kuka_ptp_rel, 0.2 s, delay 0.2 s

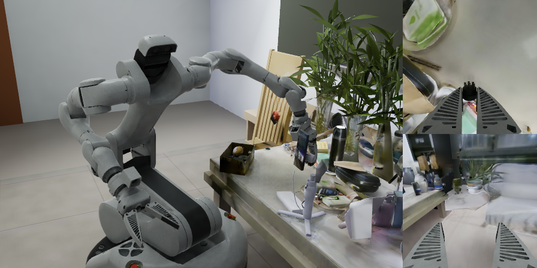R joints -126 9 8 -163 2 -18 10, 336 -267 174, 93 -2 -38, -2 -100 0, 119. L joints 151 61 -76 -95 11 -7 -50, 204 727 66, 20 21 -96, -96 -16 -23, 31. Base. Camera 1150 -855 846, -69 64 -34, 68 73 0

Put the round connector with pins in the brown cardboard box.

L: PTP_REL {A1 0.08, A2 -0.09, A3 0.00, A4 -0.01, A5 0.00, A6 0.01, A7 -0.06}
L: GRIP(26.1)
